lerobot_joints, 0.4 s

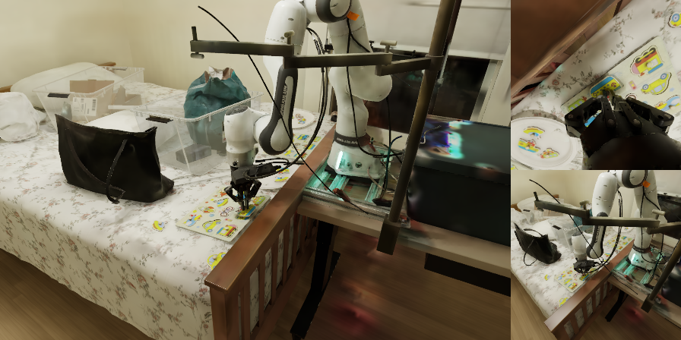R joints 55 26 2 -142 12 165 83, 246 384 43, -7 1 -100, 60 80 -3, 12. Camera -228 1201 718, 41 -77 -49, -88 -47 0
{"j1.pos": 55.0, "j2.pos": 25.8, "j3.pos": 2.3, "j4.pos": -141.6, "j5.pos": 11.6, "j6.pos": 165.4, "j7.pos": 83.4, "grip.pos": 14}

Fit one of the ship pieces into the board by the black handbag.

{"j1.pos": 54.9, "j2.pos": 27.9, "j3.pos": 2.4, "j4.pos": -140.2, "j5.pos": 11.7, "j6.pos": 166.5, "j7.pos": 83.3, "grip.pos": 0}
